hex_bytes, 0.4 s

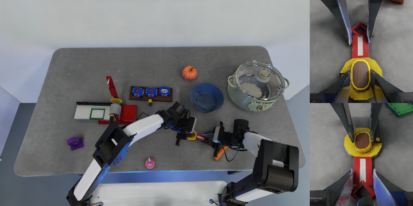R 240 899 283, -71 66 26, 34 -1 94, 25. L 177 891 303, 66 75 -10, -33 16 -93, 26. Camera 914, 0 88 47, 100 0 0

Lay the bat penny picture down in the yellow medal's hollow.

800800800800800800FFF7F18128047246D4770FFF
